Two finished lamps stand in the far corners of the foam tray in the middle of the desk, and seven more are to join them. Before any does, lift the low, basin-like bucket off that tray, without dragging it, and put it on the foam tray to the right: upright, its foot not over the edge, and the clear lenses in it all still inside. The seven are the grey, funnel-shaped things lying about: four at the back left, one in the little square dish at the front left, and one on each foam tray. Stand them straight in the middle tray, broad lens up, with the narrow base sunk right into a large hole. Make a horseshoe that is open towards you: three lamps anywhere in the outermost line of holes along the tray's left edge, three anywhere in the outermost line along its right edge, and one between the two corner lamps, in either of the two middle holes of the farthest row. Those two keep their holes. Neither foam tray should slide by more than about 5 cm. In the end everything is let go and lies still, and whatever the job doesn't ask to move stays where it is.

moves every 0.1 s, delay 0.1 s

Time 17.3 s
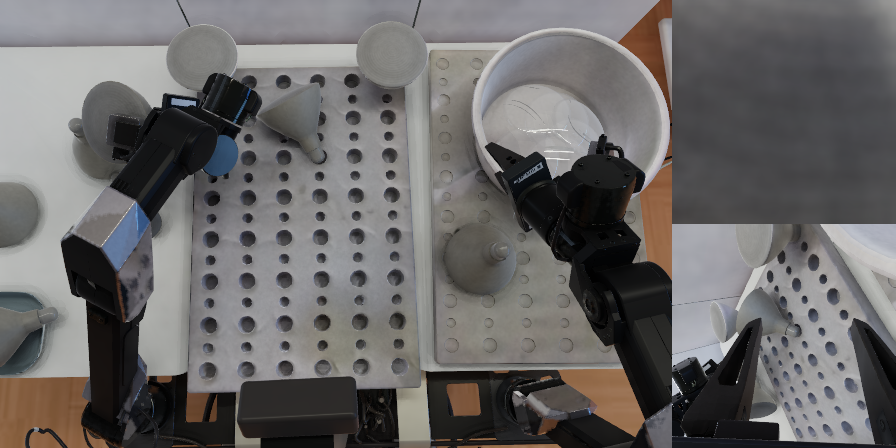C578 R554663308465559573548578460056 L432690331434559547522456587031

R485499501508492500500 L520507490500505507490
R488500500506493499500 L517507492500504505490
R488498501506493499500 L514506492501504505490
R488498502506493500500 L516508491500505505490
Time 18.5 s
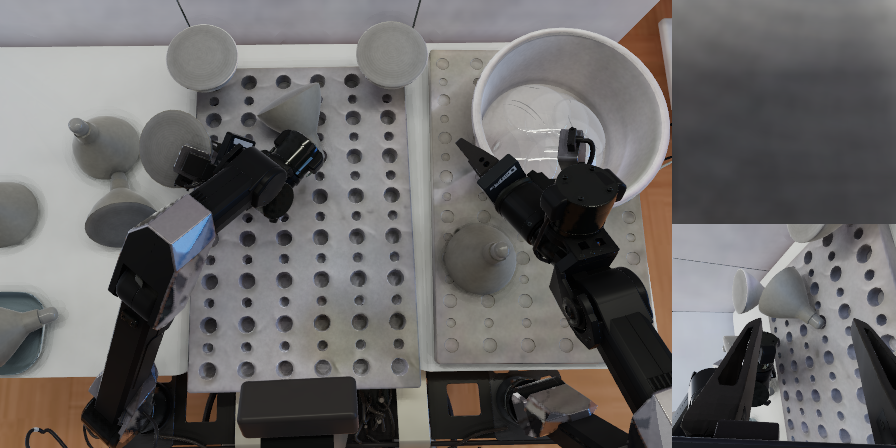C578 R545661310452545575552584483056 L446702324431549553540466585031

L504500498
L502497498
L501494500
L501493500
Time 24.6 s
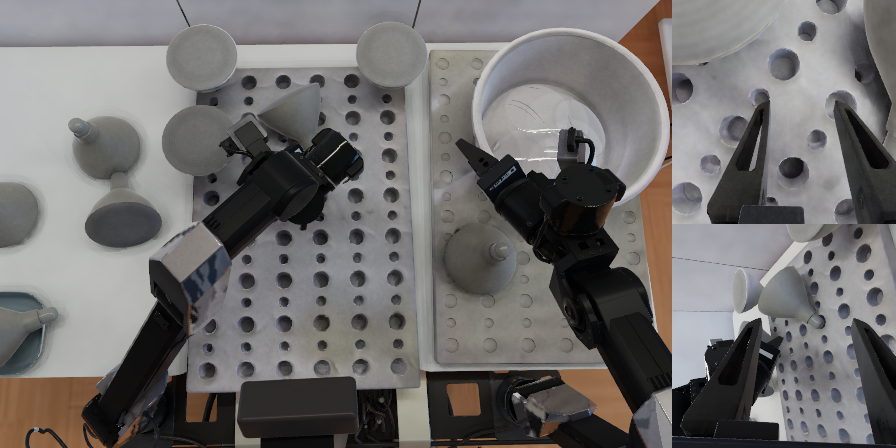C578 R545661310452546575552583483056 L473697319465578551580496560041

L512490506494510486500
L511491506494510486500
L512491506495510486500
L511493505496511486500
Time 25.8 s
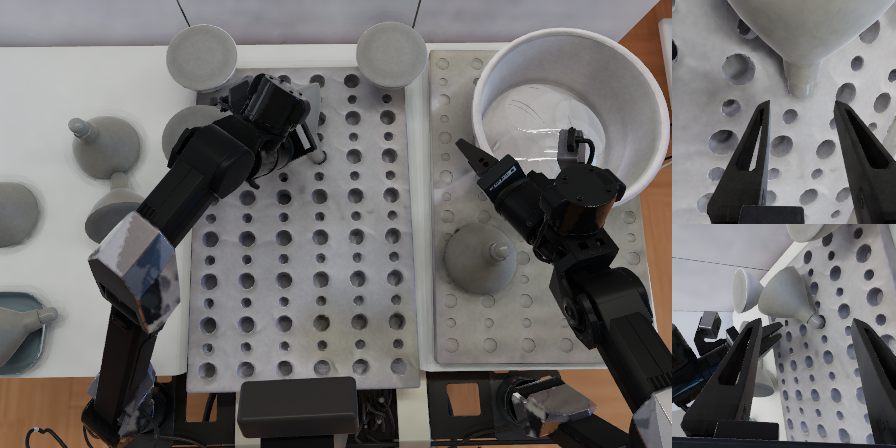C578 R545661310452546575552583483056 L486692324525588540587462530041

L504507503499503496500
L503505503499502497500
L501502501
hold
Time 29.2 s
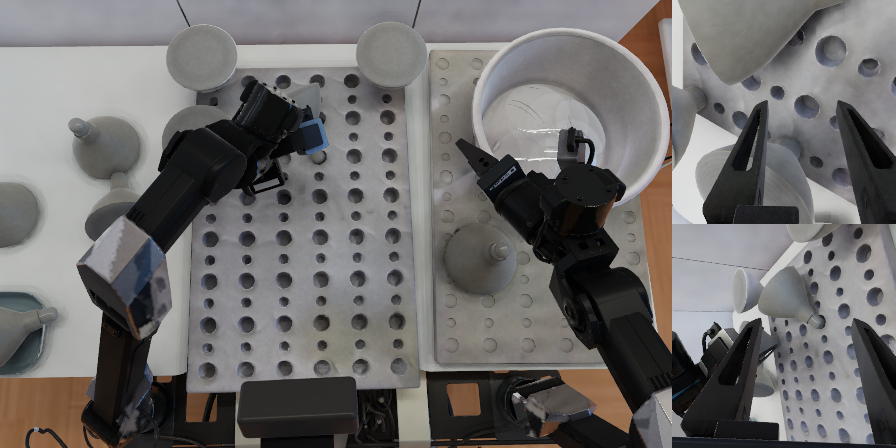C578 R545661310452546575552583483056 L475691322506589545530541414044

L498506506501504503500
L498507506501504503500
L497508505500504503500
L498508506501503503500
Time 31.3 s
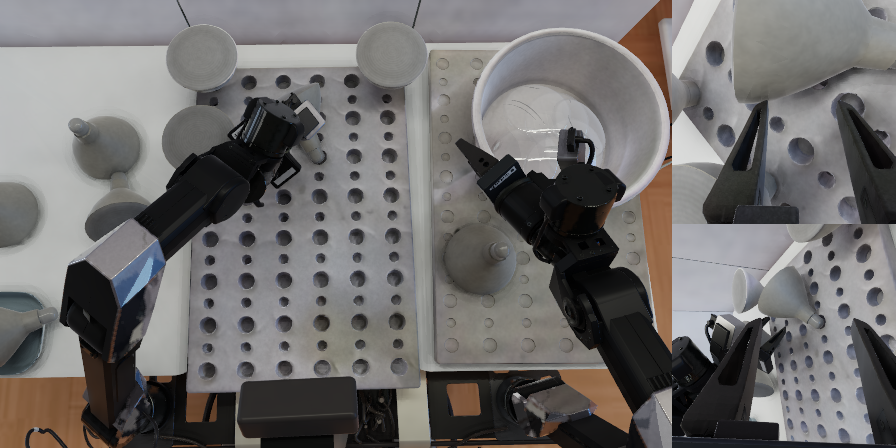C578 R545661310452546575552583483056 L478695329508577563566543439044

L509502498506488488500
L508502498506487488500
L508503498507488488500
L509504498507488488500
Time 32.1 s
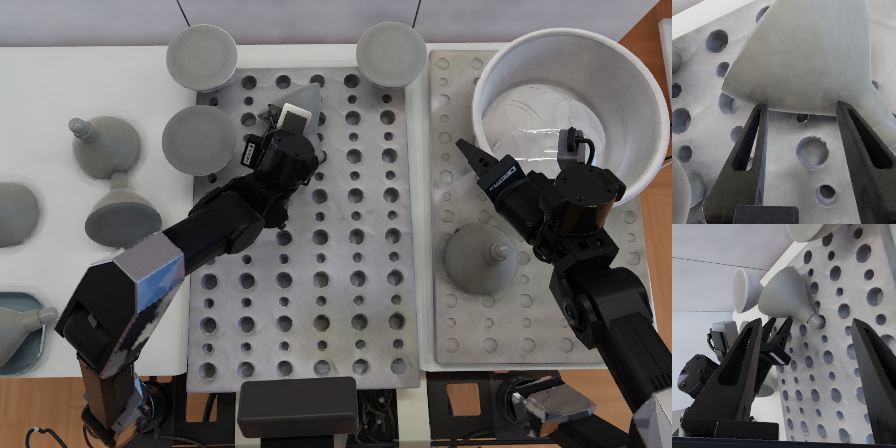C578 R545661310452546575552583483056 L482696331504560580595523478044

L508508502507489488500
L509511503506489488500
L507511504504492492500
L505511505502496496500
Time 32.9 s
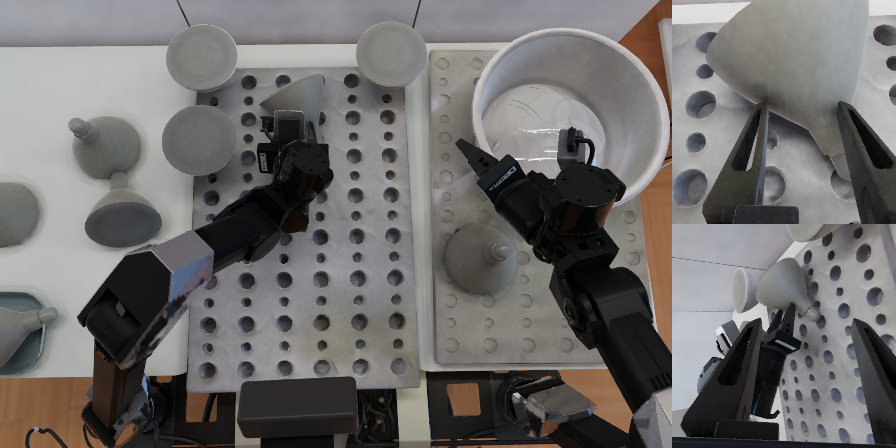C578 R545661310452546575552583483056 L486698335499546589600501501044

L499513504
L498512501
L497511500497499502500
L497511500497499502500
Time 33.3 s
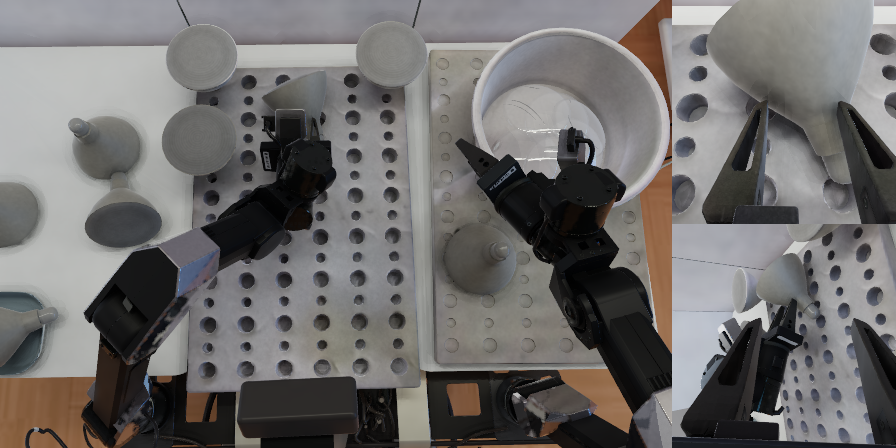C578 R545661310452546575552583483056 L486698337498545589600498503044

L497511500498500502500
L496510500498500502500
L496509499498499502500
L496509499498499503500
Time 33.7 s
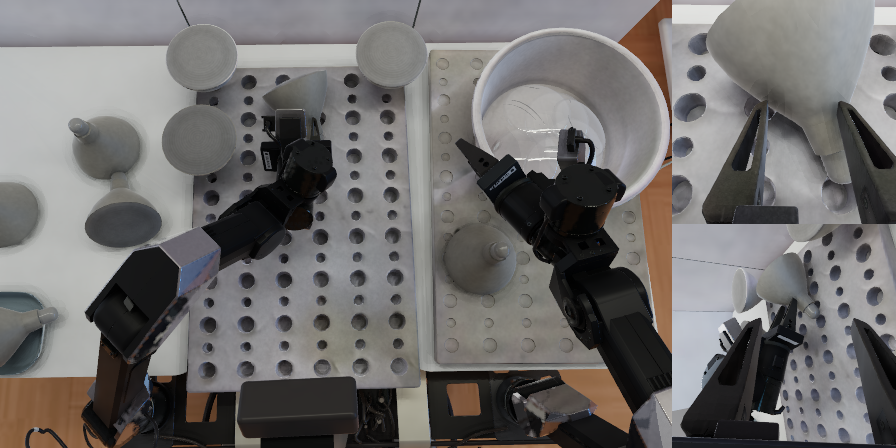C578 R545661310452546575552583483056 L487698337498545589600498503044

L496509499498500503500
L497508499498500502500
L497508499498500502500
L496505497492501498500
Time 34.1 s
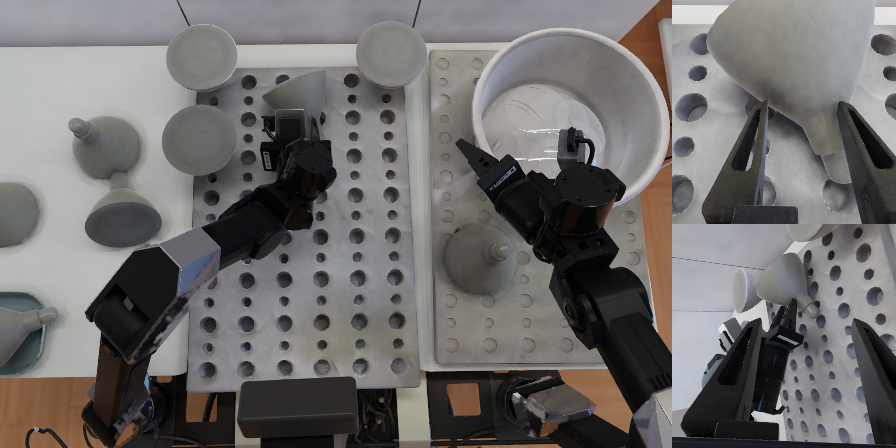C578 R545661310452546575552583483056 L486698337498545589600498503045

L494502495486501494500
L492495495484502492500
L494491494484503490500
L497487495484503488500
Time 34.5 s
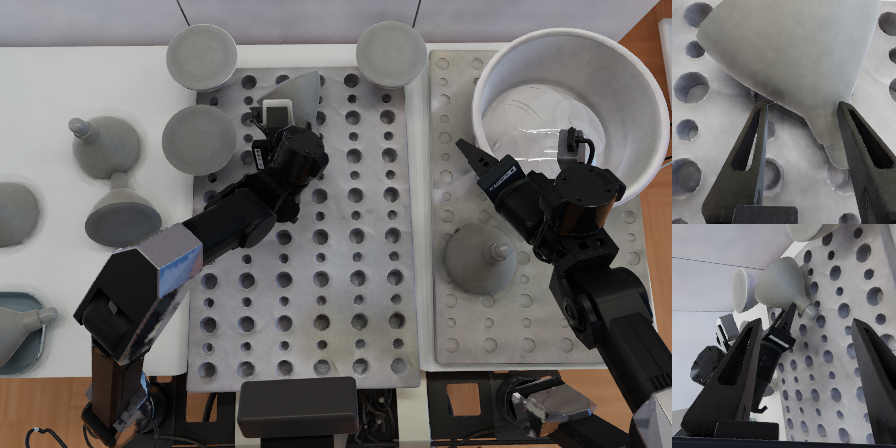C578 R545661310452546575552583483056 L484700335504560580599490502045

L500481496486502487500
L502476499487501485500
L505472500489502483500
L506473500489502484500
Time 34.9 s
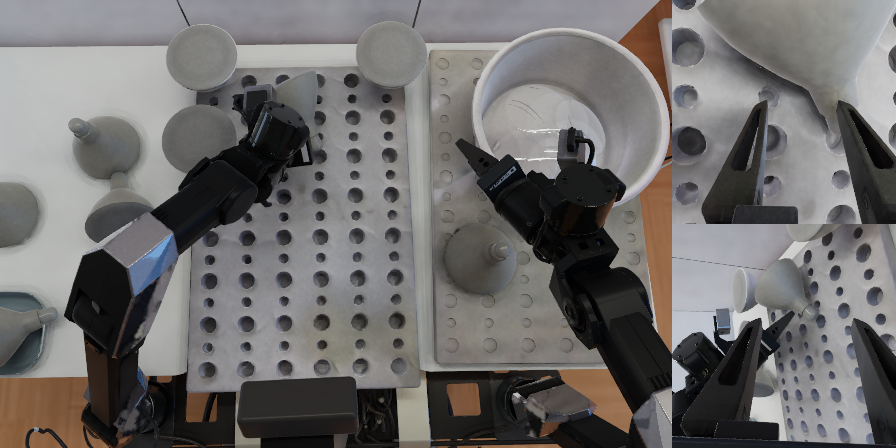C578 R545661310452546575552583483056 L483700331518577561597475503045

L506476500489501485500
L509478501489501484500
L509480501489501484500
L507486504493501488500
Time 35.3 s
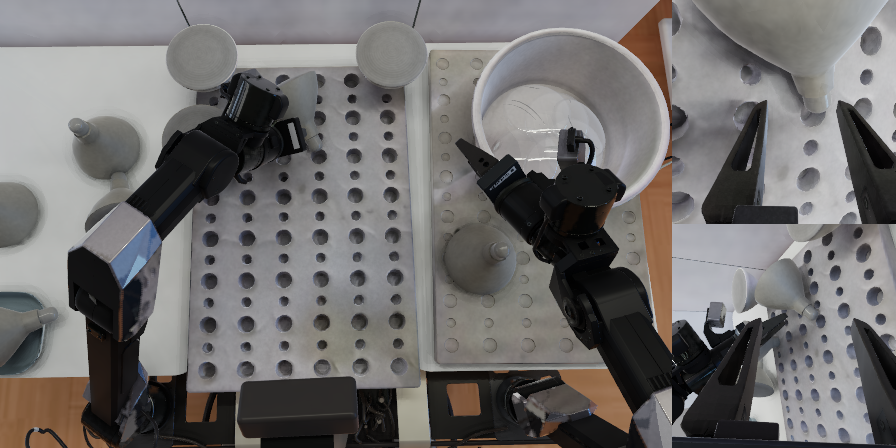C578 R545661310452546575552583483056 L484696329534583544591459509045

L506491506497501491500
L507493505498501492500
L507494505498501493500
L506491506499501494500
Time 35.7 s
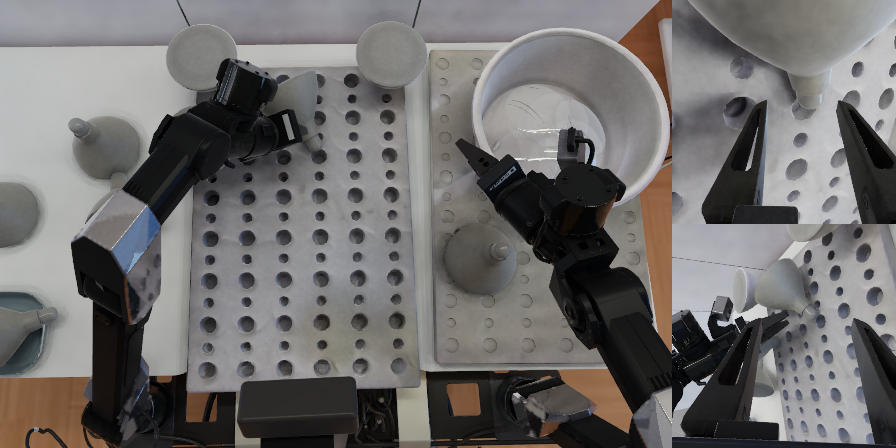C578 R545661310452546575552583483056 L485698330542584534586451513045

L506489505502500495500
L506487504504500496500
L506486502504501497500
L506485501504501497500
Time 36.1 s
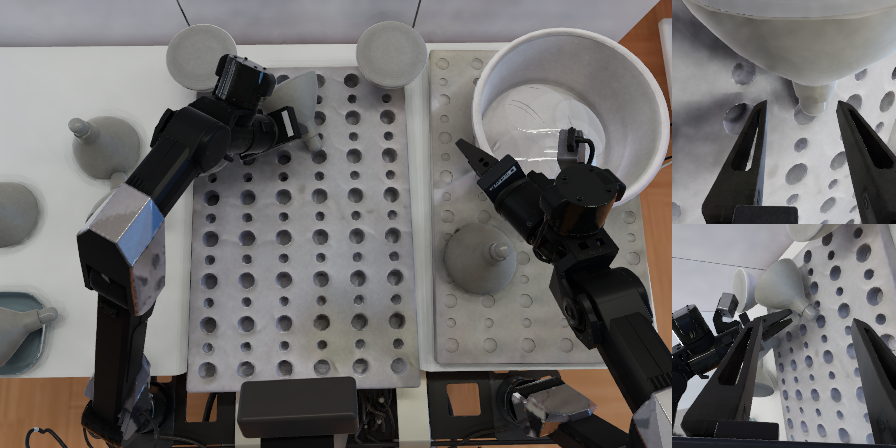C578 R545661310452546575552583483056 L485700331544584532585450515045

L506485502504500497500
L505488501503500497500
L503493500
L503496499
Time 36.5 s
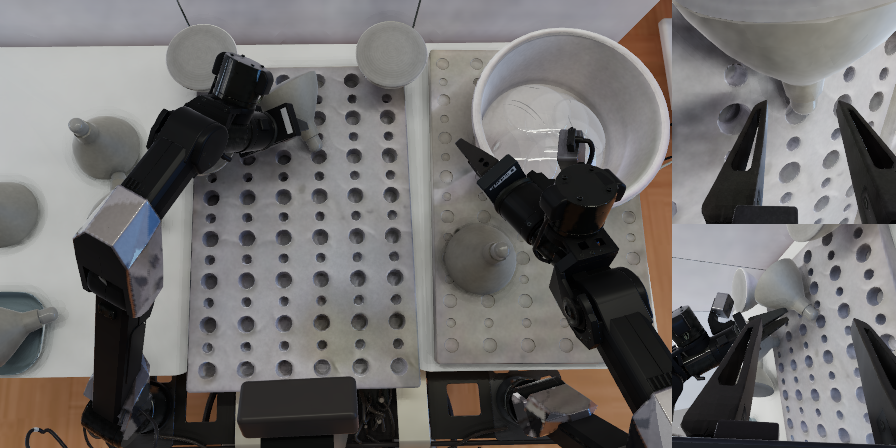C578 R545661310452546575552583483056 L485697332546582534584448514045

L502498499
hold
hold
hold
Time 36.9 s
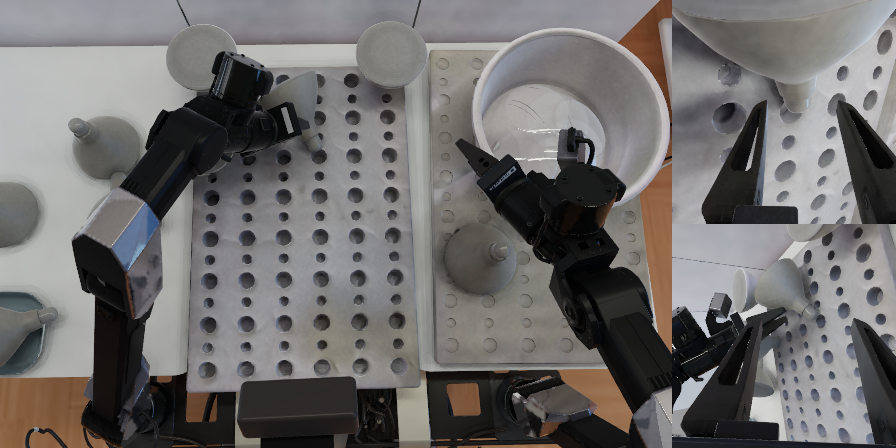C578 R545661310452546575552583483056 L486696332546582534584447513045

L503506502499496502500
L505512503498493503500
L508515504498492504500
L507518504497491504500
L505511502498495502500
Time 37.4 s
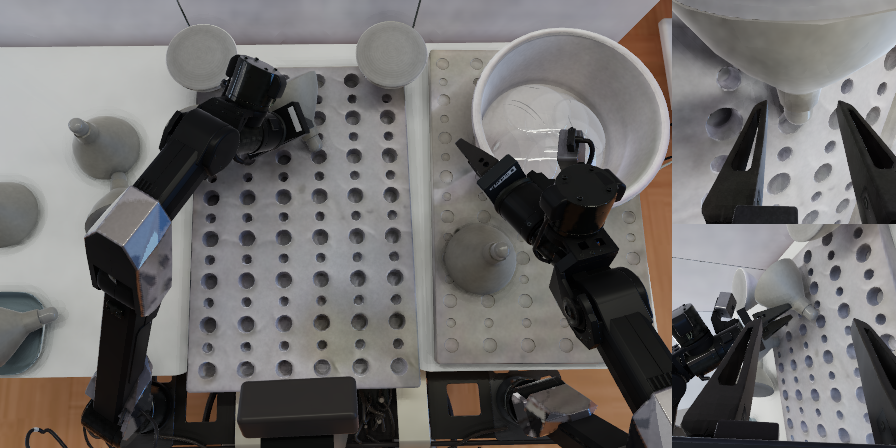C578 R545661310452546575552583483056 L487699333540584537584450523045

L504508502
L503508504
L503508505
L504508504
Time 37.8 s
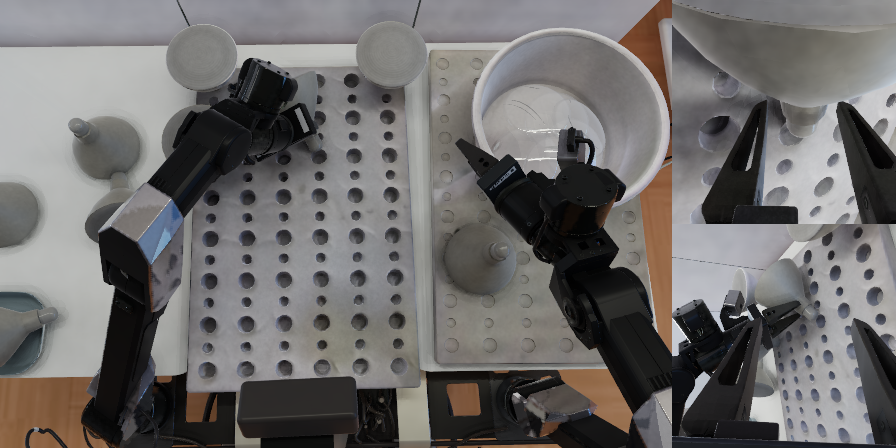C578 R545661310452546575552583483056 L489703334538585536584452526045

L503508503
L502505502
L502505503
L502506503
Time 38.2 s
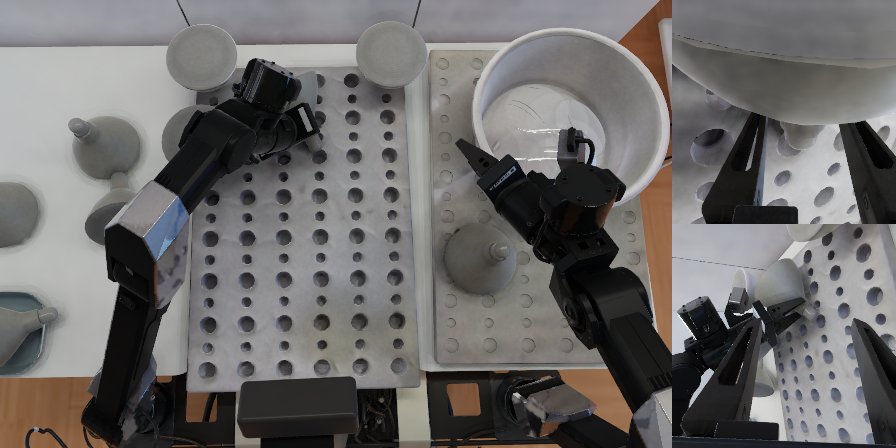C578 R545661310452546575552583483056 L490705335538585537583451526045

L502506502500499501460
L501503501500499501460
L500501501500500501468
L499501501500500500469
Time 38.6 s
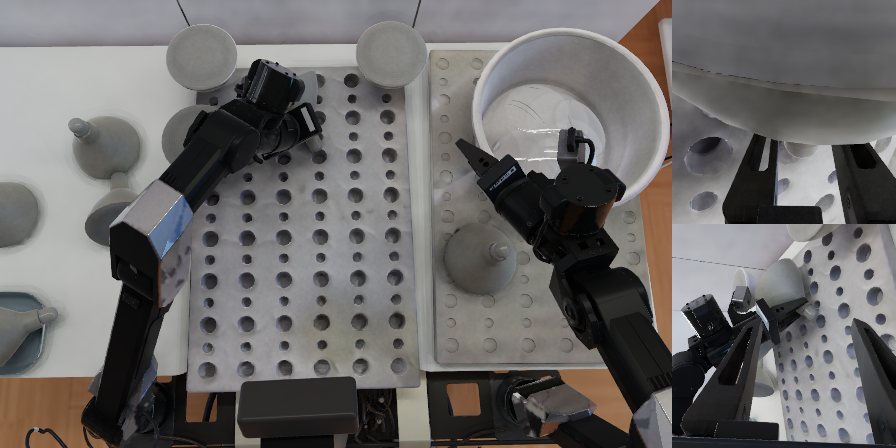C578 R545661310452546575552583483056 L491706335538585537583451526031

L499501501500500500469
L499501501500500500470
hold
hold
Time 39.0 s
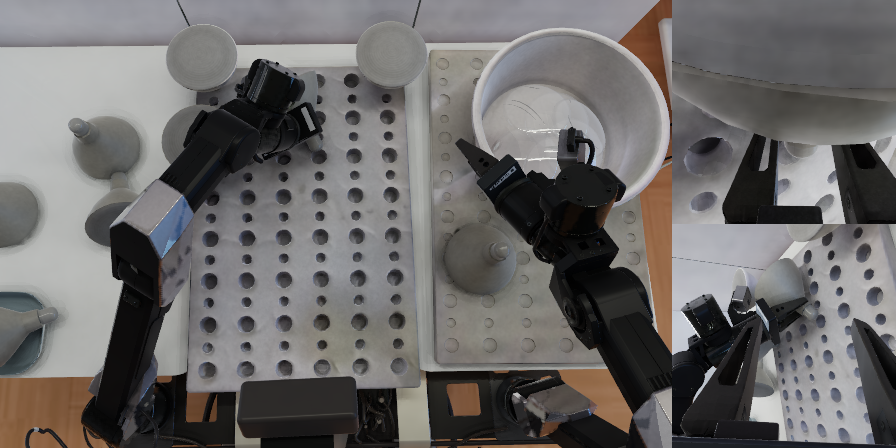C578 R545661310452546575552583483056 L491706335538585537583451526031

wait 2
L497485497501500501490
L493470494503501502490
L501469495509503506490
L512469498517505508490
L522479495518507510490
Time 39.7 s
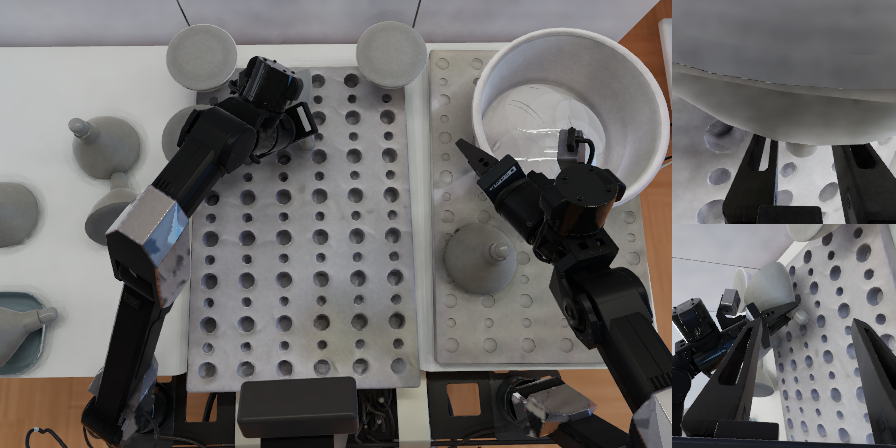C578 R545661310452546575552583483056 L489700334531586541587457523031

L523487493517507511490
L522493494516506511490
L522494494516506511490
L523493494517506511490
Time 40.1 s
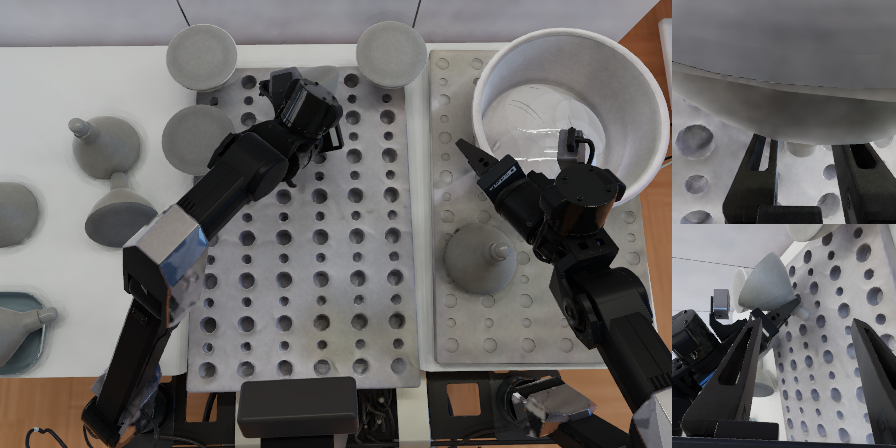C578 R545661310452546575552583483056 L496697333520579557595470507031

L523493495517506510490
L523494494516506510490
L523495494517506511490
L523497493517506511490
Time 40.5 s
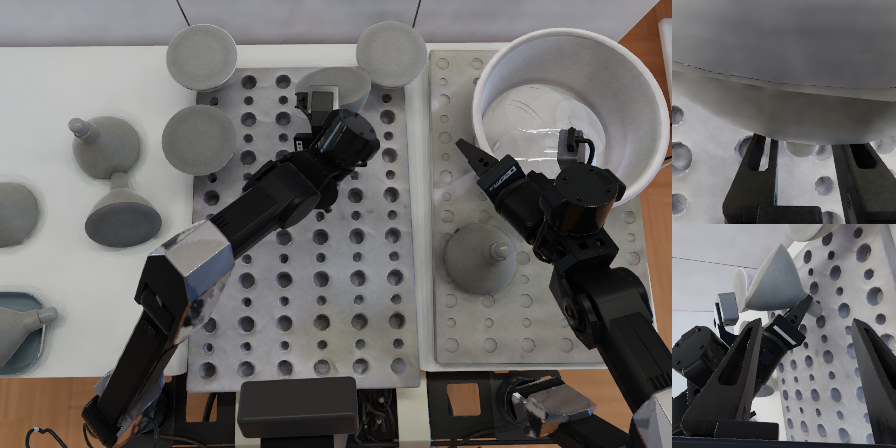C578 R545661310452546575552583483056 L504696333512568572599488495031

L524498493516506510490
L523500493516505511490
L523500493516505511490
L523501492516505511490
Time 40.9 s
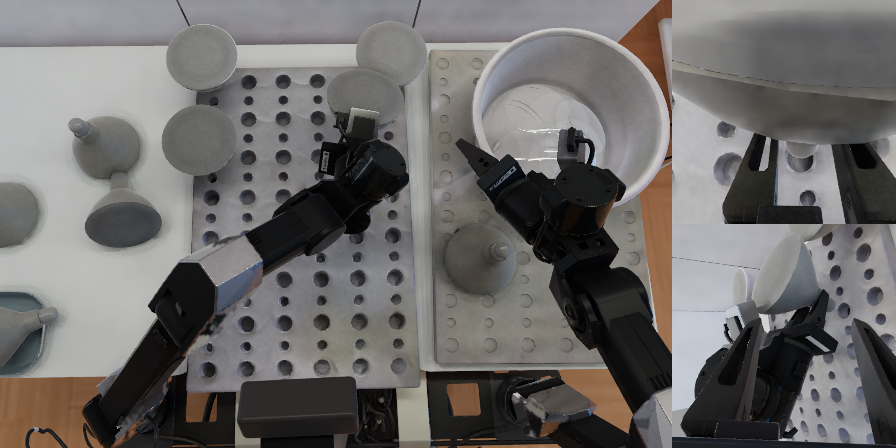C578 R545661310452546575552583483056 L512696331507552585599508487031

L523501492516505510490
L522504493515504510490
L519505493514503509490
L515505494510502506490
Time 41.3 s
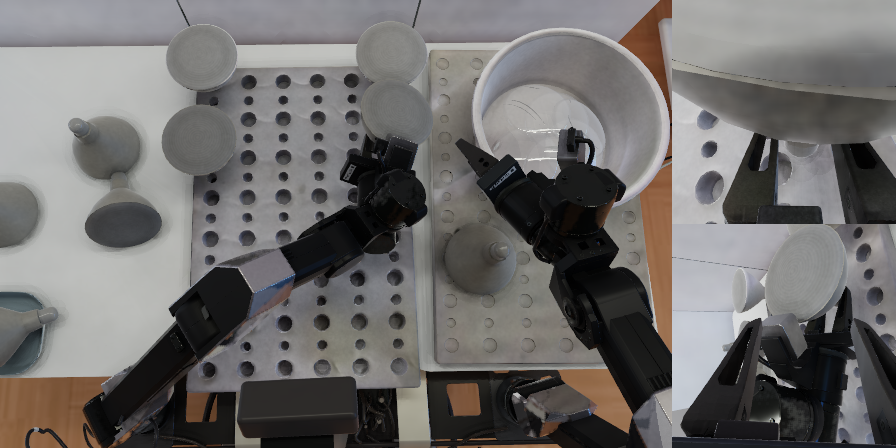C578 R545661310452546575552583483056 L520697330505535594594529484031

L511504495507502503490
L507502497506501502490
L505502497505501502490
L505503497504501502490
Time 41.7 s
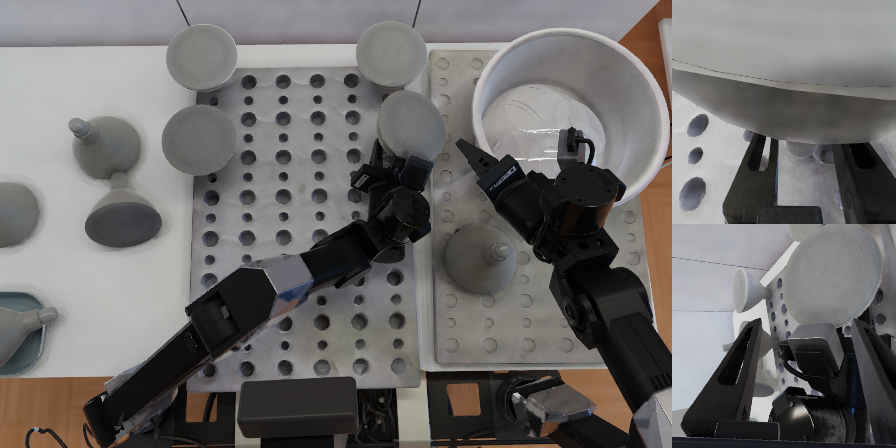C578 R545661310452546575552583483056 L524701329505527596592537485031

L506502497504501501490
L505502498504500501490
L505501497503500501490
L504500498
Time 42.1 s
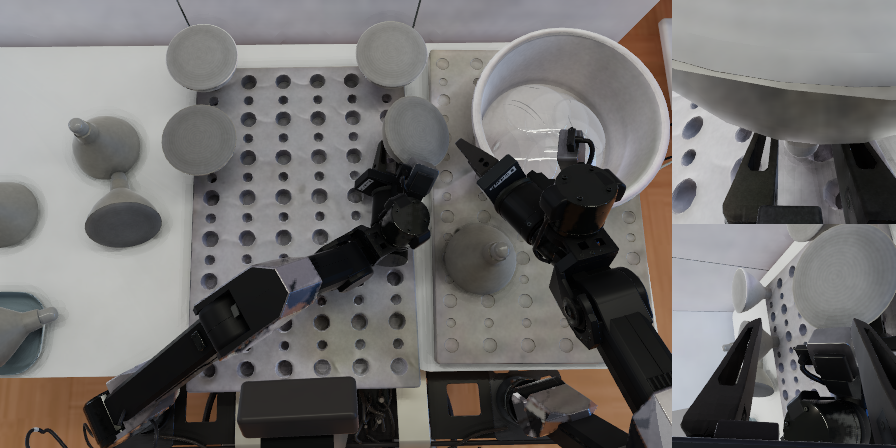C578 R545661310452546575552583483056 L525703328505522597590541486031

L503499498
L502496499
L501496500
L501496500
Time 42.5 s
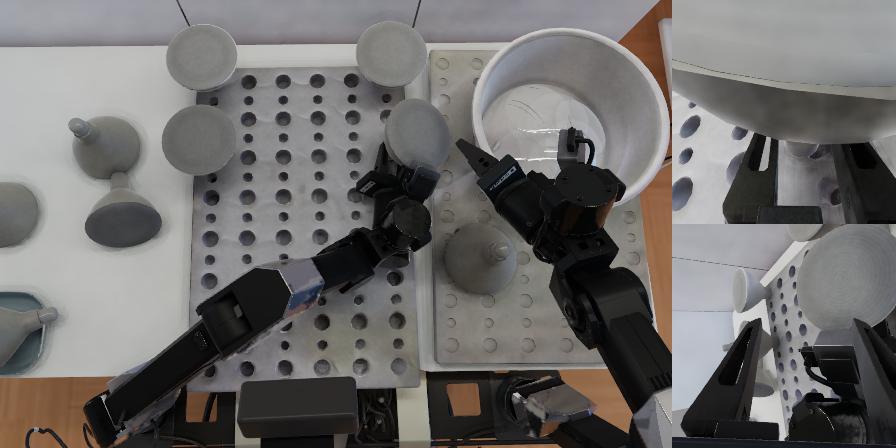C578 R545661310452546575552583483056 L526703328505522597590542486031

L501496500
L501497500
L500497500
L500497500
L500498500
L500498500
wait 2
L501495498
L502493497
L502498497
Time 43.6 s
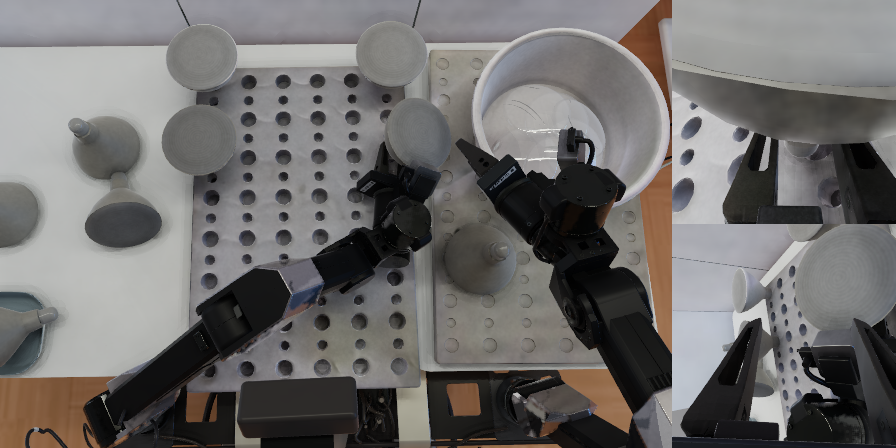C578 R545661310452546575552583483056 L526702328505522597590542486031

L501504498
L501508499
L501510499
L503509499
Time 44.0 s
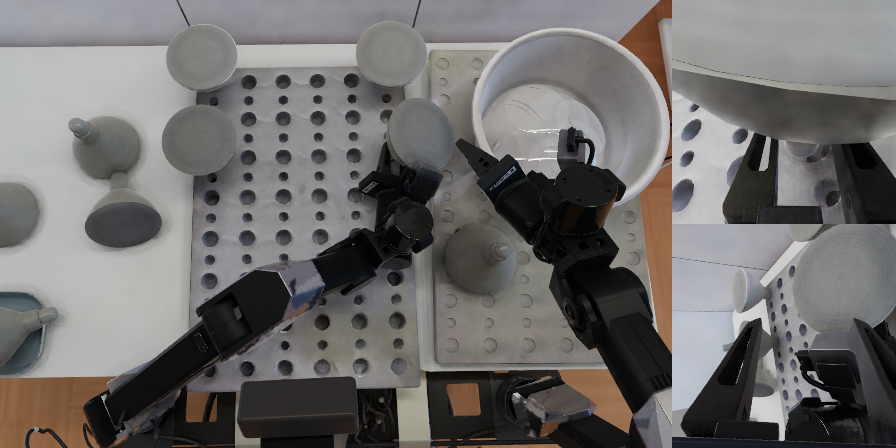C578 R545661310452546575552583483056 L527702327506521598590541486031

L504506499
L505504499
L505503499
L503505499500500498490
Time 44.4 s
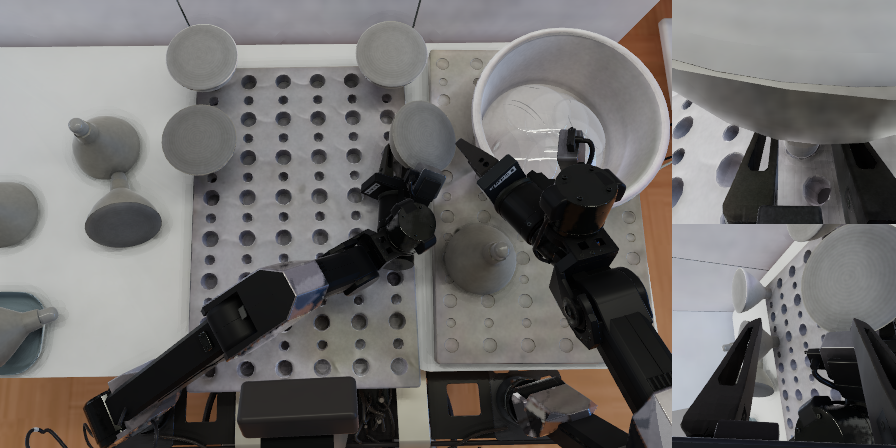C578 R545661310452546575552583483056 L528704327505521598590541486031

L501506499500499495490
L499507500499498491490
L497509500498498488490
L496511501498498485490
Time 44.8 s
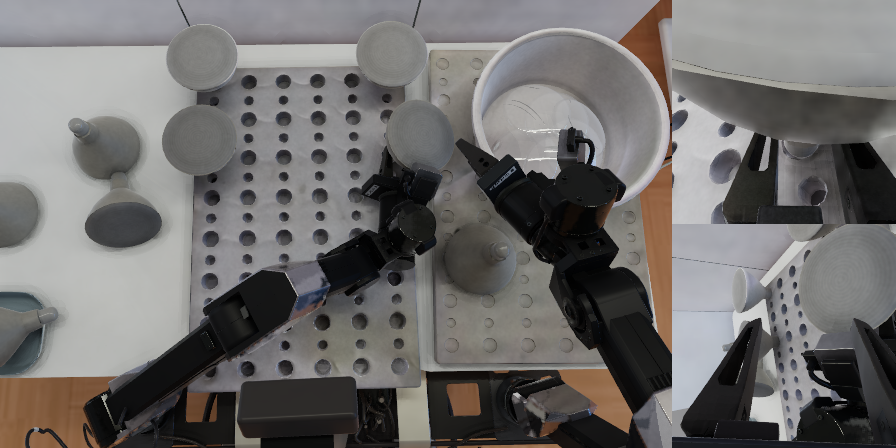C578 R545661310452546575552583483056 L528703327504520598594532489031

L495511502497498484490
L495512502497497485490
L494510503497497485490
L496507502498498491490
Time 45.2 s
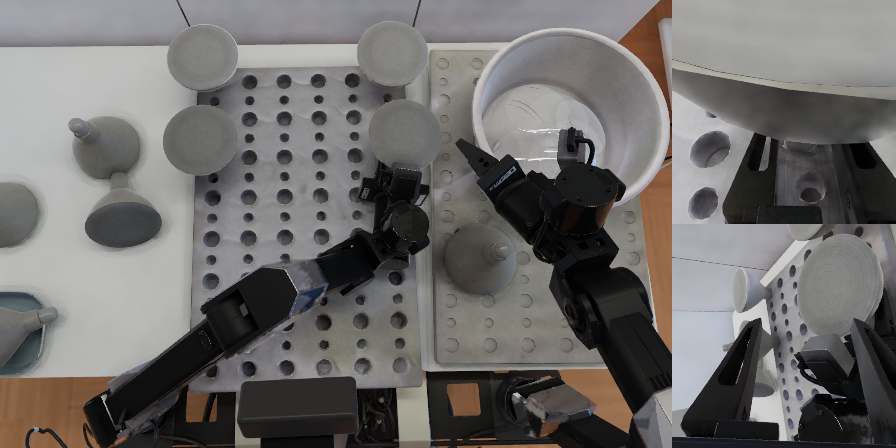C578 R545661310452546575552583483056 L526706328505520598599508493031

L498505501
L498504501
L498504501
L499503501
L499503501
L499503501
L499503501
L499502501
L499501501
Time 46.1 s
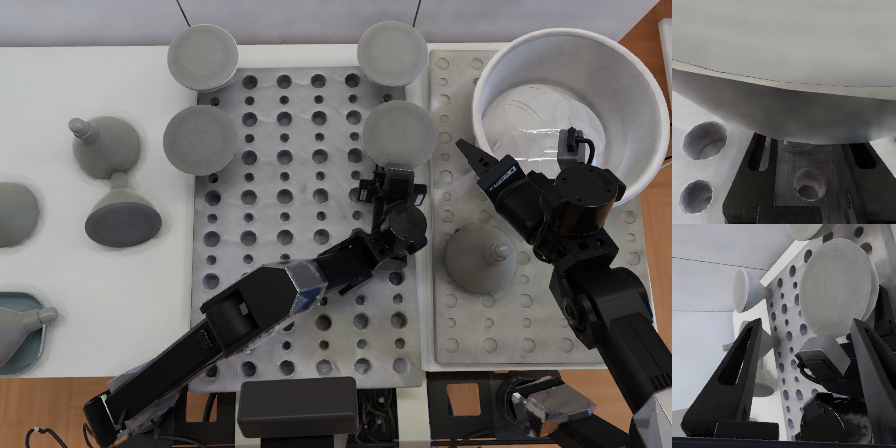C578 R545661310452546575552583483056 L526707328506521598600503494031

hold
hold
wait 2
L500500500500500500526
L500500500500500500526
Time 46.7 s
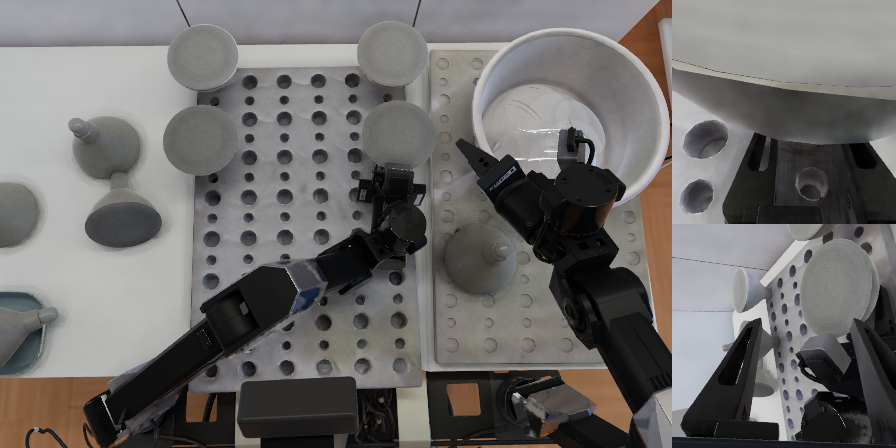C578 R545661310452546575552583483056 L526707328506521598600503494032

L500500500500500500522
L500501500500500501505
hold
hold
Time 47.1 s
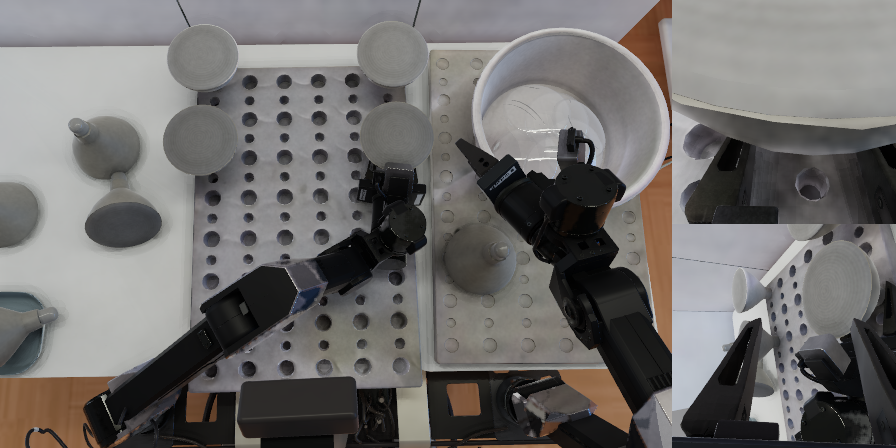C578 R545661310452546575552583483056 L526707328506521598600503494056

hold
L498498489
L497495477
L498492467500502500500
L503489461500505499500
L506487462499510500489
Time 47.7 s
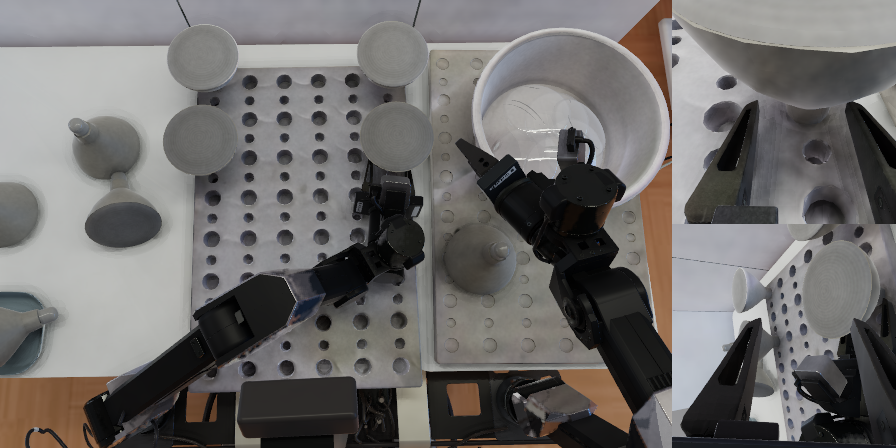C578 R545661310452546575552583483056 L525705321506521598600503493056

L508485464499515500489
L509483468499519500494
L509483470499520500500
L509483473499519500500
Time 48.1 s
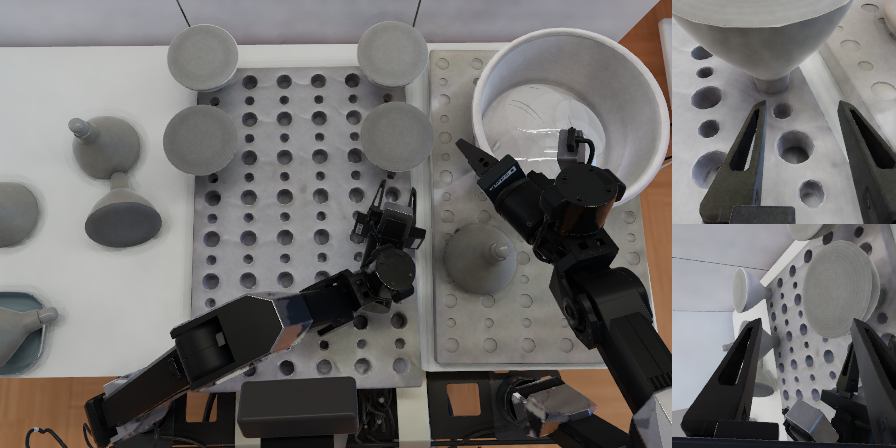C578 R545661310452546575552583483056 L528700308526523594596502473046

L509483474499520500500
L510484474500520500500
L509484476500519500500
L510485476500520500500
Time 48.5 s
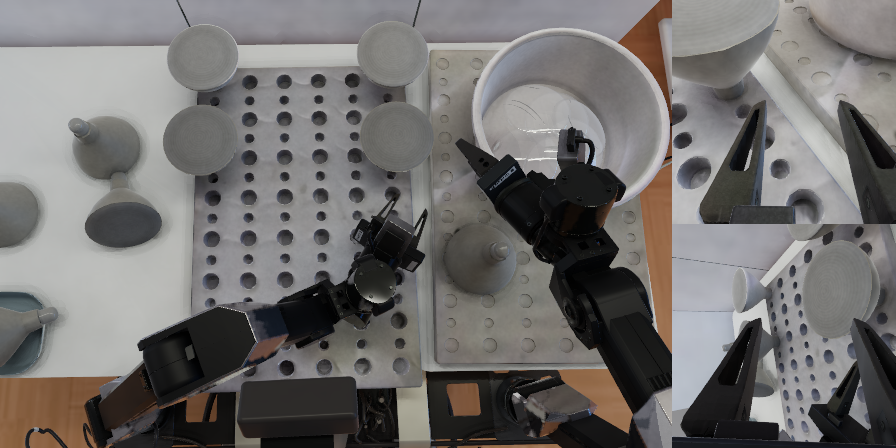C578 R545661310452546575552583483056 L533694300551523583585501448046

L510485476500520500500
L510485477500519500500
L510486477500519500500
L512485476500519500500
